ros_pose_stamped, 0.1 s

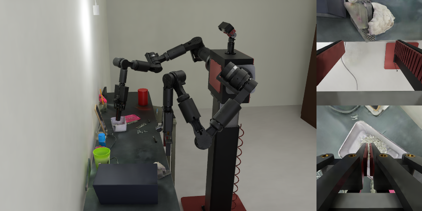R 627 -77 78, 16 14 -98, 67 -74 0, 3. L 376 471 121, 1 2 -100, -1 -100 -2, 86. Camera 548 1776 839, -9 -93 -34, -100 10 0
right_pose: {position: {x: 0.6271, y: -0.0775, z: 0.0782}, orientation: {x: -0.929, y: -0.355, z: -0.099, w: 0.040}}
right_gripper: {position: 0.0032}
left_pose: {position: {x: 0.3759, y: 0.4707, z: 0.1214}, orientation: {x: -1.000, y: 0.005, z: -0.006, w: 0.008}}
left_gripper: {position: 0.0856}

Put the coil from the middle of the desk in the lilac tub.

right_pose: {position: {x: 0.6265, y: -0.0763, z: 0.0664}, orientation: {x: -0.929, y: -0.354, z: -0.100, w: 0.039}}
right_gripper: {position: 0.0000}
left_pose: {position: {x: 0.3758, y: 0.4704, z: 0.1212}, orientation: {x: -1.000, y: 0.005, z: -0.006, w: 0.007}}
